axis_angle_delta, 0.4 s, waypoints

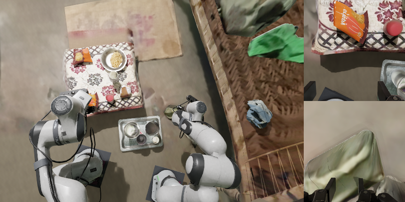R 506 -264 90, 0 0 -100, -29 -96 0, 38. L 287 344 401, -1 0 -100, 48 -88 0, 88. Camera 289 115 1386, 17 -10 -98, 28 -95 15

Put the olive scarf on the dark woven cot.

right position: 0.8 -0.1 -2.2; rotation: -0.47 -0.82 -0.33 0.5; gripper: 3.8
left position: 0.0 0.0 0.0; rotation: 0.06 0.97 0.24 0.1
